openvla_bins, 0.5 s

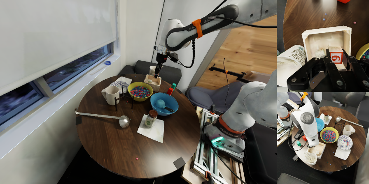R 142 -130 720, -13 77 63, -37 55 -75, 30. Camera 468, 12 -75 -65

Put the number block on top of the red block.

172 152 104 123 159 154 0
